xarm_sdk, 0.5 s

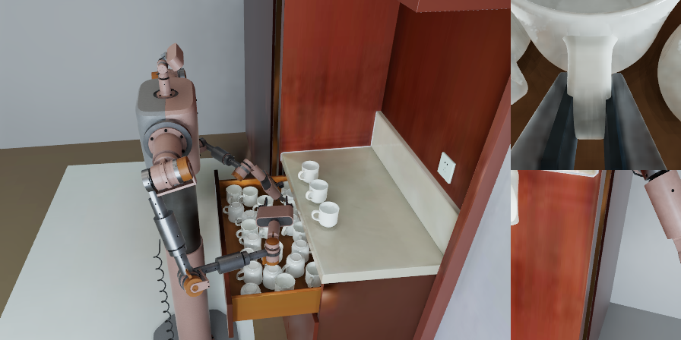R 410 -90 267, 23 97 -9, -97 22 -13, 78. L 488 163 74, 57 8 -81, 11 -99 -2, 9. Camera 111 -1554 1440, 12 82 -56, 99 -14 0
right.set_servo_cartesian([410.1, -90.2, 267.1, -125.1, 80.8, -48.2])
right.set_gripper_position(850)
left.set_servo_cartesian([487.8, 163.2, 74.3, -178.4, -35.5, 5.6])
left.set_gripper_position(97)

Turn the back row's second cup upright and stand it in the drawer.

right.set_servo_cartesian([410.1, -92.8, 267.1, -124.9, 80.9, -48.0])
left.set_servo_cartesian([487.6, 162.3, 69.2, -179.0, -35.5, 5.5])
left.set_gripper_position(0)
